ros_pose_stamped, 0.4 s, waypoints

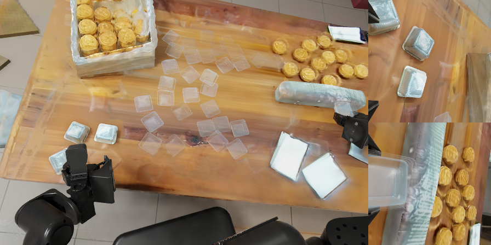R 293 -736 96, 69 -17 -71, -24 -97 0, 66. L 469 209 85, 69 -16 -71, -23 -97 0, 98. Camera 204 145 990, 28 -28 -92, -39 -91 16
right_pose: {position: {x: 0.2932, y: -0.7357, z: 0.0963}, orientation: {x: 0.917, y: -0.114, z: 0.380, w: 0.047}}
right_gripper: {position: 0.0663}
left_pose: {position: {x: 0.4692, y: 0.2088, z: 0.0848}, orientation: {x: 0.917, y: -0.108, z: 0.381, w: 0.045}}
left_gripper: {position: 0.0978}

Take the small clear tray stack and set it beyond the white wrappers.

right_pose: {position: {x: 0.2547, y: -0.7945, z: 0.0741}, orientation: {x: 0.902, y: -0.203, z: 0.371, w: 0.083}}
right_gripper: {position: 0.0652}
left_pose: {position: {x: 0.4683, y: 0.2443, z: 0.0766}, orientation: {x: 0.924, y: -0.023, z: 0.381, w: 0.009}}
left_gripper: {position: 0.0984}
